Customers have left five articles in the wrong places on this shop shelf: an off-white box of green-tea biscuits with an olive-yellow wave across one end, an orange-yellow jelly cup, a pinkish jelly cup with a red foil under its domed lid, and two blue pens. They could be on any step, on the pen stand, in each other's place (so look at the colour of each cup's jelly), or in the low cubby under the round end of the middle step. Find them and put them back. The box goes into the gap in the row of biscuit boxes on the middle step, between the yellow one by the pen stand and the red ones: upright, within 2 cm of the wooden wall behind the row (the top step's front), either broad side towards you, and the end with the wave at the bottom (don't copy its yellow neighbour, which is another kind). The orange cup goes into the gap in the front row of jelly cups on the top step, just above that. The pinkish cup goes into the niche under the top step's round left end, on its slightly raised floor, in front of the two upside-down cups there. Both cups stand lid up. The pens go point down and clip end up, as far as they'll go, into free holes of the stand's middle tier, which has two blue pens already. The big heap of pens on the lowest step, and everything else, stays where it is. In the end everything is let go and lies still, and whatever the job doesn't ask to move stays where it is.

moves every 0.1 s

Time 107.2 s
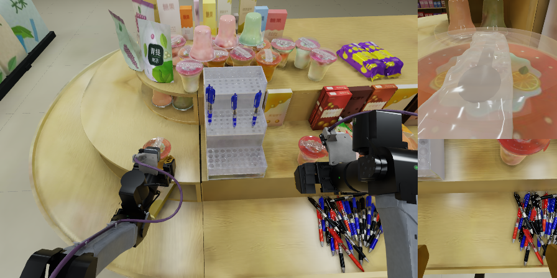C549 R570618318500587549600499501093 L462647360513513598599501487061

L499494499503500500490
L499494499
L499494499
L500494499
L499494499
L499495499
L499494499
L499494499
L499494499
L499494499
L500494499
L500494499
L499495499
L499495499
L500497499501500500490
L500500500500500500490
L500500500500500500534
L500500500500500500534
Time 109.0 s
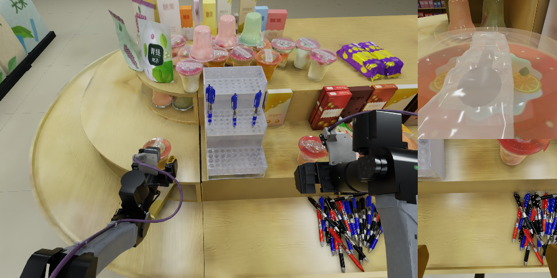C549 R570618318500587549600499501093 L462647360513513598599501487083

L500500500500500500520
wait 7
L498505488497500500500
L497511477494500501500
L496513465493500501500
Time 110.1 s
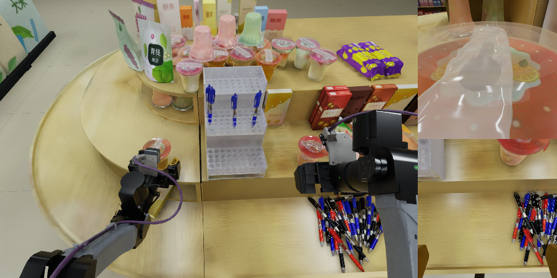C549 R570618318500587549600499501093 L462648358513515598599501487093

L495513457493500501500
R496495511507501499500 L494510455494500501500
R493490522514503498500 L494512454493500501500
R475489528521500499492 L495502455492501502500
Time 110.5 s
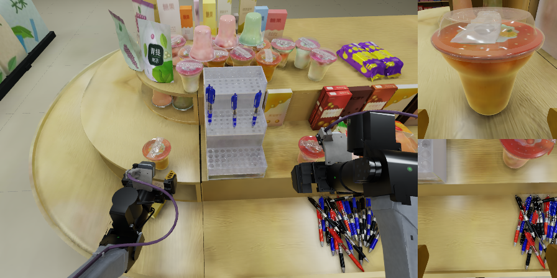C549 R568619320501586552600498502091 L460648345513518597599501486093

R462487529525498500492 L496493456492503502500
R443488527529494504491 L492491458488502503500
R432488527533492506495 L489500460483502504500
R424488525535491510500 L485505464476500504500
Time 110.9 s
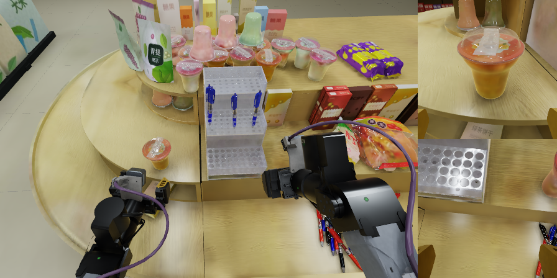C549 R547623323491574567598497517082 L457639334512522597599501487093

R421485525537492513500 L484504466472500504500
R420484524536494516500 L482504466468499504500
R418484522536495518500 L481507464465499504500
R421483518534497519500 L480508460462499503500
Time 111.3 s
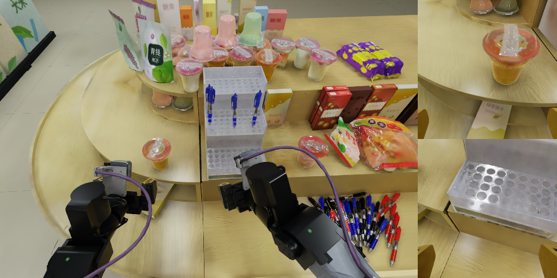C549 R520631325473554580594497534082 L450631328506542590600501493093

R423481513533498521500 L481509457460499502500
R428482511531499520500 L482509457459499501500
R433485508528499519500 L483507455459499500500
R440485508525499519500 L485506456461499498500
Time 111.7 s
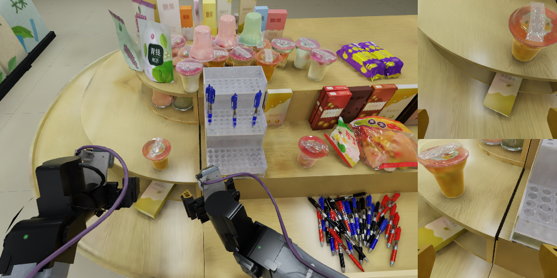C549 R496637325461533586591498542082 L441624323499567574600503499093

R445485508523500518500 L487505457464499497500
R445482514520498518500 L492506459468500495500
R443481518518497517500 L495506462472501495500
R455481527515498514500 L499507467477502495500
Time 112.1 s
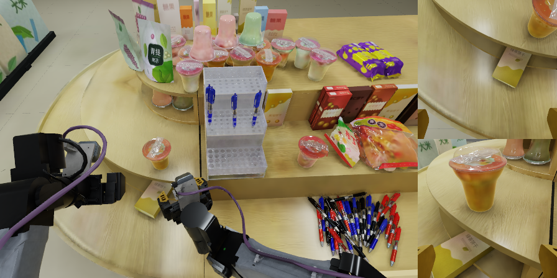C549 R479644329456520588589499545082 L435620317497583556600502503093

R464476533513500513500 L502506472481502495500
R476467531512501513500 L504507476485503495500
R483465528510501512500 L504507480487503495500
R489470521508500509500 L505508483490503496500
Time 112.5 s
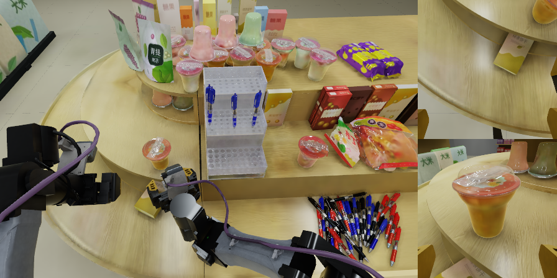C549 R472641337456511589590502544082 L434620315497588548600501504093

R490475516507499507500 L506508485492503496500
R492482510506499505500 L507508486493503497500
R492486508505499504500 L506507487494503497500
R495500505502499500500 L505504492497503497500
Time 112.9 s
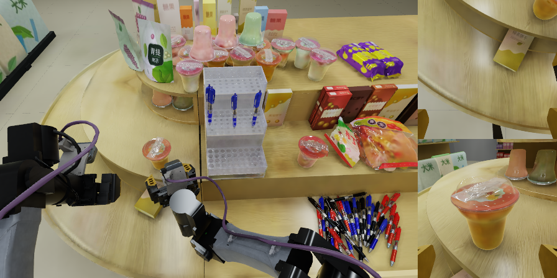C549 R472639339457508590590503543082 L434620314498589546600501504093

R498512503499499496500 L503501497500503498500
R498511503499499496500 L503501497500503498500
R498510503499499497500 L503501497500503498500
R498509503499499497500 L503501497499502498500
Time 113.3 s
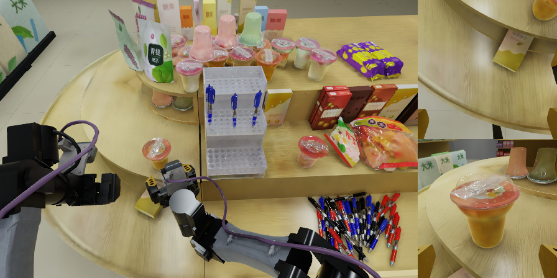C549 R472640339457509590590503543082 L434620314498588547600500503093

R498508503500499497500 L504501496499502498500
R498508503 L504501496499502498500
R498507503 L503502496499502498500
R498507503 L503502496499502498500
R498507503 L504502496499502498500
R498507503 L504502496499502498500
R498507503 L503502496499502498500
R498506503 L503502496499502498500
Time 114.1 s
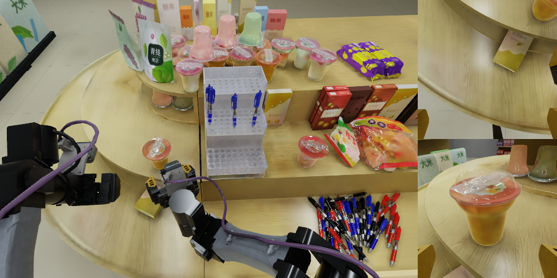C549 R472641339456511589590501544082 L434620314498588547600500503093

R498504502 L504502496499502498500
R499500501 L504502496499502498500
R499498501 L504502496499502498500
R499498501 L503502496499502498500
R499498501 L503502496499502498500
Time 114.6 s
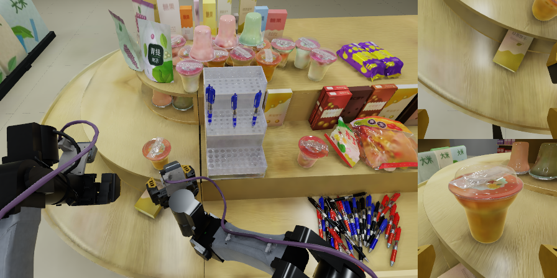C549 R471642339456511589590500544082 L434620314498588547600500503093

R499498501 L503502496
R499498501 L503502496
R500497501 L503502496
R500496501 L502502496
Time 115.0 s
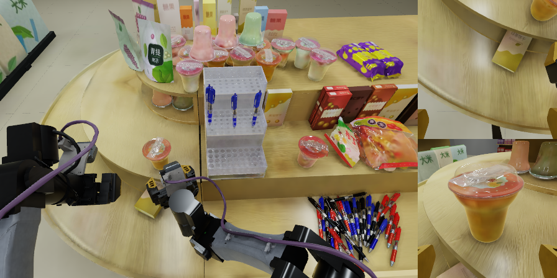C549 R471643340456512589590500544082 L434620314499588547600500503093

R500496500 L502502496
R500496500 L502502496
R500496500 L502502496
R494496506500499501500 L502502496
R489496513 L502502496
R482499524499498500500 L502502496
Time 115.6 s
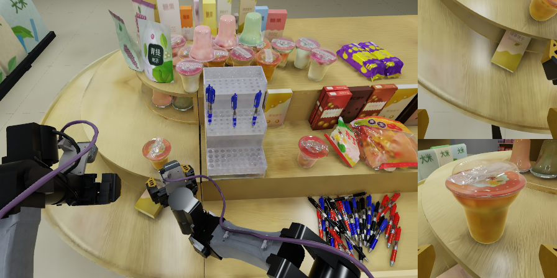C549 R470644342456512589590500545082 L434620314500588547600499502093

R479500531 L501502496
R479501534 L501502496
R480502533 L501502496
R482500526 L501502496
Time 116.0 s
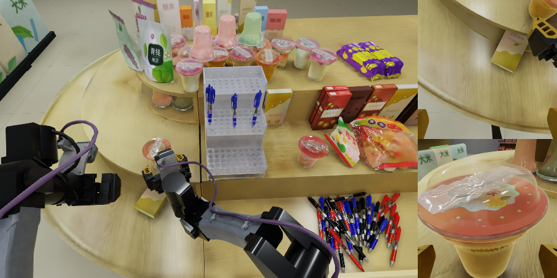C549 R465646353456513589589500545082 L434620314500588547600499502093

R484498521500499500500 L501502496
R488497514 L501502496
R491496510 L501502496
R495497506 L501502496
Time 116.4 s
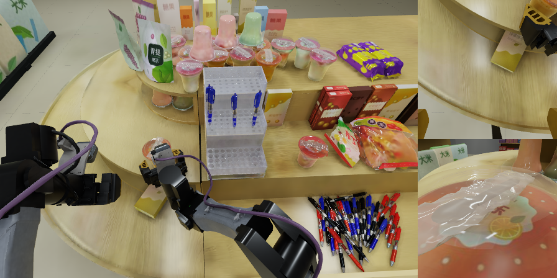C549 R462646358455512588589500545082 L434620314500588547600499502093

R496496504 L501502496
R498496502 L501502496
R499497500501501501500 L501502497
R499497500 L501501498
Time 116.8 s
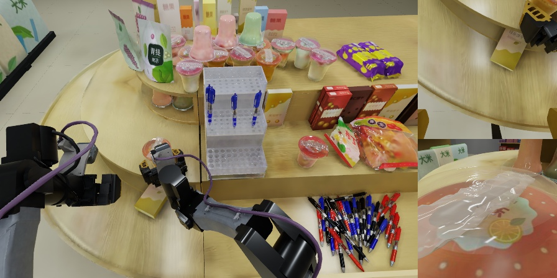C549 R462646358455513588589500545082 L434620314500589546600499502093

R499497501 L500501498
R499497500
R499497500
R499497501
R499497501
R499497500
R499497500
R499497501
R499497500
R499497500
R499497501
R499497500
R499497500
R499497500
R500498500
R500500500500500500500
R500500500500500500491
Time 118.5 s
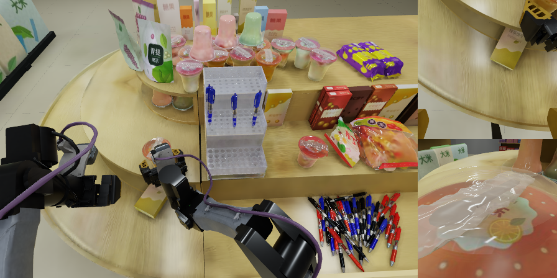C549 R462646358455513588589500545080 L434621313500589546600499502093

R500500500500500500491
R500500500500500500482
R500500500500500500482
R500500500500500500482
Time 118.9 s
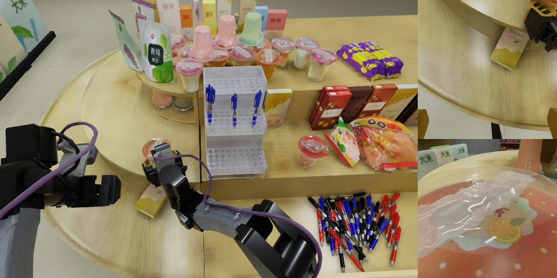C549 R462646358455513588589500545063 L434621313500589546600499502093

R500500500500500500482
R500500500500500500491
R500500500500500500491
R500500500500500500491
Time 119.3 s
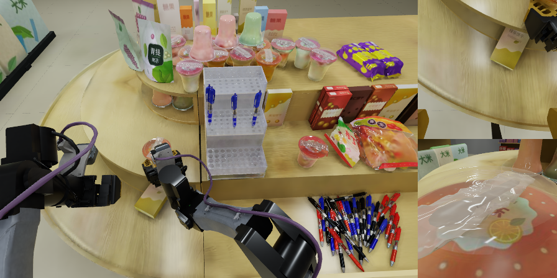C549 R462646358455513588589500545063 L434621313500589546600499502093

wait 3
R501470498504501506490
R502439497509501512490
R503435496508502511490
R503432495507502509490
R508431489505502508490
R513431484504503508490
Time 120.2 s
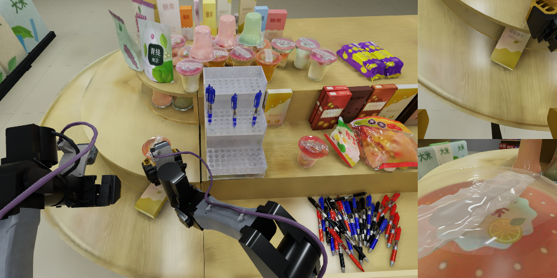C549 R463643357455515588589500545063 L434621313500589546600499502093

R522425477504503509490
R527422471504503509490
R537425468504501508490
R544429469504500506490
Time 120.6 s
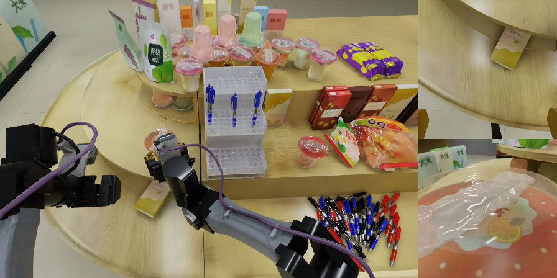C549 R470628351456513589590500545063 L434621313500589546600499502093

R558436476503502505490
R568440482504504503490
R575446489504506503490
R574451491504506503490
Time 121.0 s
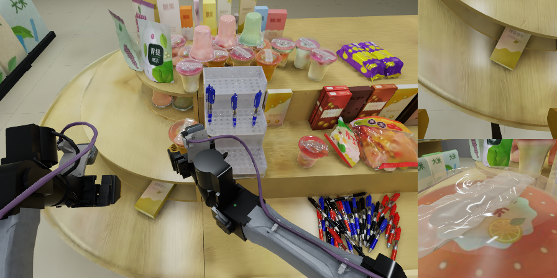C549 R491614347461512592592500539063 L434621313500589546600499502093

R568456491504505503490
R563461491503504502490
R563453492506504503490
R564444493508505504490
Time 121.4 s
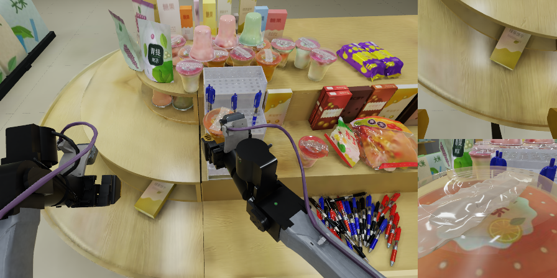C549 R513606348470512595595500530063 L434621313500589546600499502093

R565443495510506504490
R564442496511506504490
R559447501510506503490
R555454506509506502490
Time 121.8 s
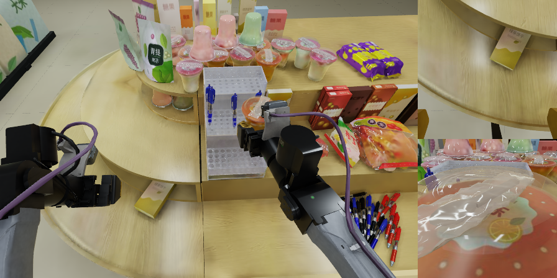C549 R536600352483511598598500518063 L434621313500589546600499502093

R550457510509505501490
R548459514509505501490
R549457523511505500490
R551454530513505499490
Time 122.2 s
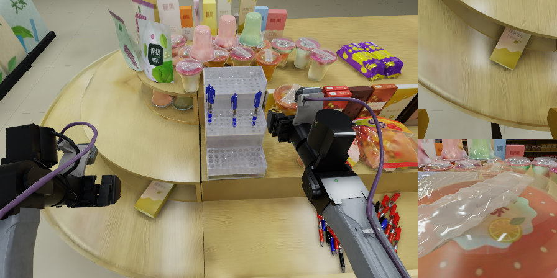C549 R556597360494512599600500506063 L434621313500589546600499502093

R552458538512505499490
R551459544512504498490
R538464549511502499490
R526468551509501499490
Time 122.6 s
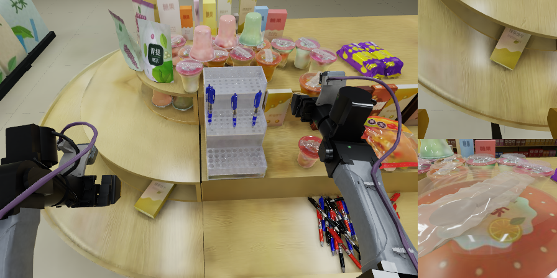C549 R575600377503515599600500497063 L434621313500589546600499502093

R508470548509500499490
R498471545509500500490
R494470537509500500490
R494469533509500501490
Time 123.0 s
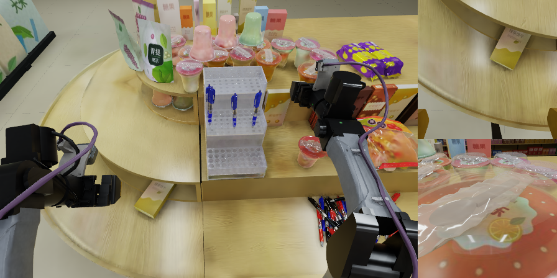C549 R579602394503516599600500497063 L434621313500589546600499502093

R491469530509500501490
R491469529509500501490
R492472525509501501490
R493475522508501501490
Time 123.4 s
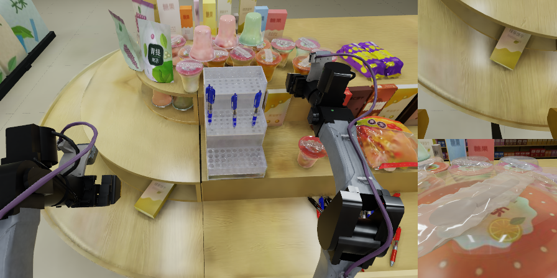C549 R578603405502515599600500498063 L434621313500589546600499502093

R494476520507501502490
R493475519507501502490
R493473517508501502490
R493473515508501502490
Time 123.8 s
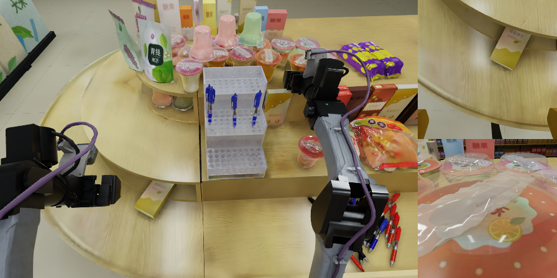C549 R578606413501516599600500498063 L434621313500589546600499502093

R492472513508501502490
R493471513509502502490
R493468512512502501490
R492466512514501501490
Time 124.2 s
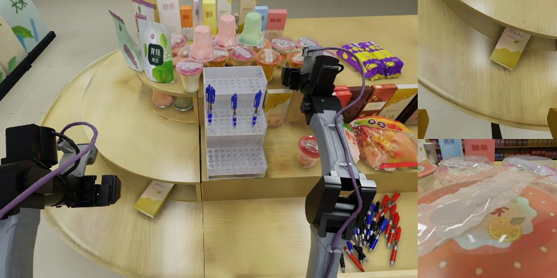C549 R578606419502514599600500498063 L434621313500589546600499502093

R492469508513501501490
R493470504512501502490
R493475501509501502490
R493478501507501502490
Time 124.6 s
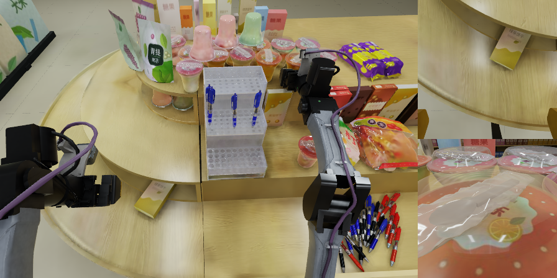C549 R578610421502515599600500498063 L434621313500589546600499502093

R494486501505501502490
R494494502502501502490
R495496500501500501490
R497498499500499500490
R496498499
R497498499
R495498500
R495498500
R494498500
R494497500
R495498500
R497498499
R497498499
R496498499
R497498499
R497497499
R497498499
R497498499
R497498499
R497498499
R497498499
R499498500
R500498501
R500497501500500500514
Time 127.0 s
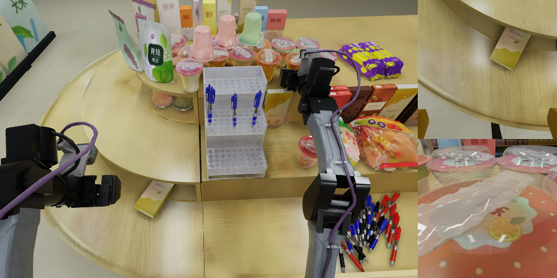C549 R578610421502515599600500498064 L434621313500589546600499502093

R500497500500500500512
R500498500500500500509
hold
hold
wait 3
